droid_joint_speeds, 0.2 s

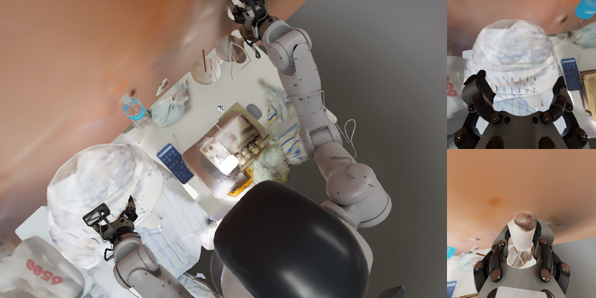R joints -51 -64 103 -99 -69 -1 55, 614 -458 422, 96 -16 -21, -16 -99 0, 48. L joints 88 -84 -94 -126 79 -7 -65, 461 255 215, 80 -9 -59, -14 -99 -3, 121. Camera 194 19 1269, 14 -14 -98, -71 -71 0

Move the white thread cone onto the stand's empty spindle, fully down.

[0.14, 0.17, 0.15, 0.37, -0.06, 0.00, -0.11, 0.96, 0.00, 0.00, 0.00, 0.00, 0.00, 0.00, 0.00, 0.00]
